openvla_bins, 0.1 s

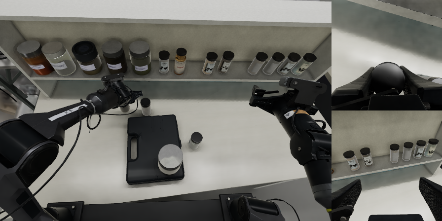R 323 -54 498, 15 -56 81, 98 18 -6, 99. L -185 -44 707, -21 4 98, 93 -29 22, 42. Camera 694, 3 -51 -86

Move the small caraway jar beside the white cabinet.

128 128 128 128 128 128 255 132 124 122 128 129 133 0
